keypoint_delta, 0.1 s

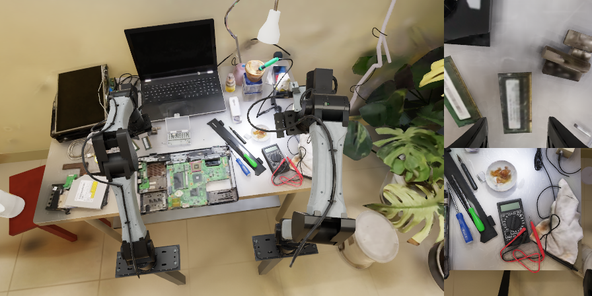R 199 655 462, -5 89 46, 99 -1 13, 98. L -346 923 614, -1 100 6, 92 -2 39, 43. Camera 972, -2 86 51, 100 2 0

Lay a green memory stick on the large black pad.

R500500500500500500500500500 L501521501498501488508500489
